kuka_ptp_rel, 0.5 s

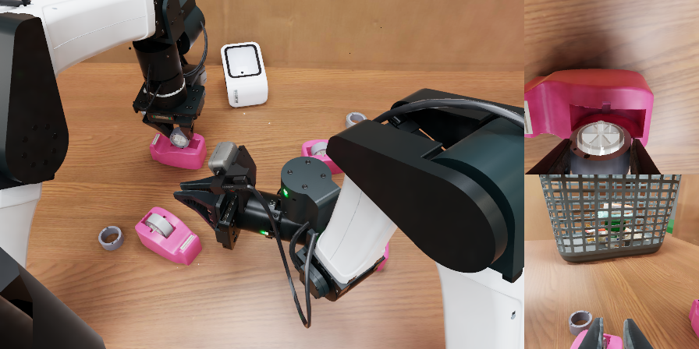R joints 36 118 31 83 -38 -1, 283 85 121, 28 96 -1, 96 -28 -1, 12. L joints -15 132 115 -70 -2 -8, 449 126 74, 7 0 -100, -14 -99 -1, 34. Camera -22 -31 545, 63 1 -78, 2 -100 0

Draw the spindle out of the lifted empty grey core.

R: PTP_REL {A1 0.63, A2 0.50, A3 0.93, A4 -0.37, A5 0.65, A6 0.02}
R: GRIP(12.1)
L: PTP_REL {A1 -0.86, A2 -15.56, A3 -16.58, A4 -1.40, A5 -3.85, A6 -38.54}
L: GRIP(27.7)
